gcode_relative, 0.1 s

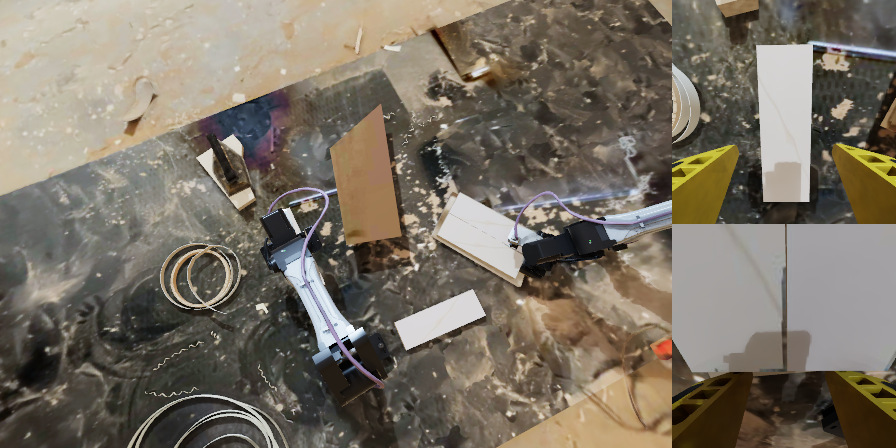R 37 -195 35, 0 0 -100, 56 -83 0, 71. L 341 425 115, 32 0 -95, 2 -100 0, 94. Camera 114 395 1023, 25 -11 -96, -42 -91 0

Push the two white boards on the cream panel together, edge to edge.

T1 G91 G1 X-3.9 Y-1.6 Z7.6 A0.1 B-0.1 C0.1 S94.4
T2 G91 G1 X0.0 Y0.0 Z0.0 A0.0 B0.0 C0.0 S94.4
